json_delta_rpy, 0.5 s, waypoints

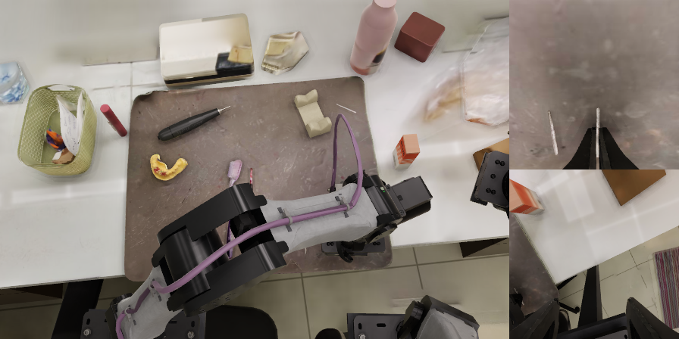R 199 -318 214, 23 -8 -97, -34 -94 0, 46. L 162 -125 17, -1 1 -100, 2 -100 -1, 2. Camera -3 -5 861, 34 5 -94, 2 -100 -5

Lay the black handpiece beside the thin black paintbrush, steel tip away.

{"right": {"position": {"x": 0.0, "y": 0.2, "z": 0.0}, "rotation": {"roll": 0.0, "pitch": -0.1, "yaw": 0.0}}, "left": {"position": {"x": 0.0, "y": 0.2, "z": -4.4}, "grip": 0.19}}
